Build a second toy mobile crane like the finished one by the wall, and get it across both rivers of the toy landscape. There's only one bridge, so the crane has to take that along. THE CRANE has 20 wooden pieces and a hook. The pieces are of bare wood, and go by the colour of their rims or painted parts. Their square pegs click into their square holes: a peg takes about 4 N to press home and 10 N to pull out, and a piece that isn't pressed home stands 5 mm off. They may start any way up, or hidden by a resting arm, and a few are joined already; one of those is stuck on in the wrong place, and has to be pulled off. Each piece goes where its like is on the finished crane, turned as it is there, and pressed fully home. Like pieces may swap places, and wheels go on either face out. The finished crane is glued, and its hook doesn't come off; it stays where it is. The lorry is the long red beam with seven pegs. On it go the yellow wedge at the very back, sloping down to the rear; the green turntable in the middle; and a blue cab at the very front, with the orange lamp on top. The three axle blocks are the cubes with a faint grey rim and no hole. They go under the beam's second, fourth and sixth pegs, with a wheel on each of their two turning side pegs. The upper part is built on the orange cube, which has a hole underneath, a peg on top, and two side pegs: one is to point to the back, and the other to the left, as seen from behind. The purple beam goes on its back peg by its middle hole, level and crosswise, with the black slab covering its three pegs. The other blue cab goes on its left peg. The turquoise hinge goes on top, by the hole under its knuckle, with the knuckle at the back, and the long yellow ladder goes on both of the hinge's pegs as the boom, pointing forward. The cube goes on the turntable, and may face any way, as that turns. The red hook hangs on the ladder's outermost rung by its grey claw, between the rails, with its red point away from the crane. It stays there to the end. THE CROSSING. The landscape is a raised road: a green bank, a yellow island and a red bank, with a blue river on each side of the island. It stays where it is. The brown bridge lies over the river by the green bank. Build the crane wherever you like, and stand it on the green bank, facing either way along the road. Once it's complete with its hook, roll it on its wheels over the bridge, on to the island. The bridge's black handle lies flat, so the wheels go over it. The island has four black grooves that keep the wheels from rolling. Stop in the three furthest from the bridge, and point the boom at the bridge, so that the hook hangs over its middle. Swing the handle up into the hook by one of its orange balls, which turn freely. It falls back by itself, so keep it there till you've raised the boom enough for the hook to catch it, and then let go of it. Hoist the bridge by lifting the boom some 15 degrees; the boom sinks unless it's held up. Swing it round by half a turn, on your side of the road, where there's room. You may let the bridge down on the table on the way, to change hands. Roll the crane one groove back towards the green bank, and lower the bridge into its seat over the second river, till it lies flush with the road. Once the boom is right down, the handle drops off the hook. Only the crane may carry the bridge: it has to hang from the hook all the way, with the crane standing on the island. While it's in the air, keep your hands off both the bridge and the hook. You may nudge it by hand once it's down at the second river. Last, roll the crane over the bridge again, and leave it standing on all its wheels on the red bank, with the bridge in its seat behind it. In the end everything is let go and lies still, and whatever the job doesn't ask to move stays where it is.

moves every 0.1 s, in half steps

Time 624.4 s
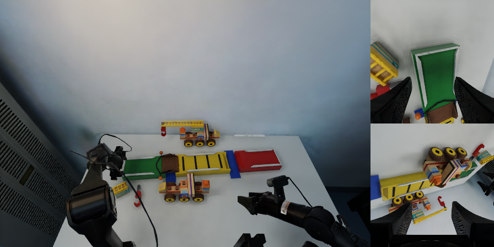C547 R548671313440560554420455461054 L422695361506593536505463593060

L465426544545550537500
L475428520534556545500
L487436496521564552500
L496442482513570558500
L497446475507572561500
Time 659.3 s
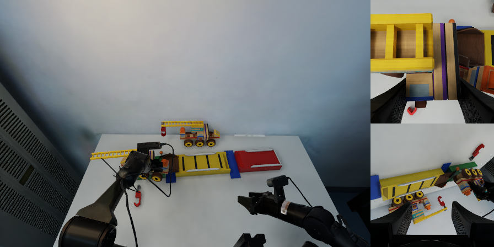C547 R548671313440560554420455461054 L452687354492590543599504511063

L465462555516500496490
L468466552517500497490
L470468550517500497490
L472470548518500496490
L477472545518500496490
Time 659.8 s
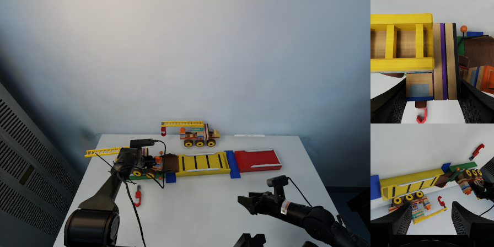C547 R548671313440560554420455461054 L445689358492590543599503511063

L483472542520500497490
L487472541518500499490
L490470538518500499490
L494474534517500497490
L497476531517500497490
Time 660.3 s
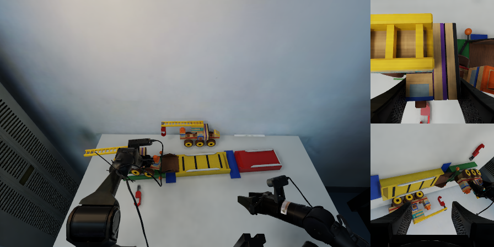C547 R548671313440560554420455461054 L443691361493590543599503511063

L499476530517500497490
L499478527516500499490
L499478524516498499490
L499476524516498499490
L500474523514498497490
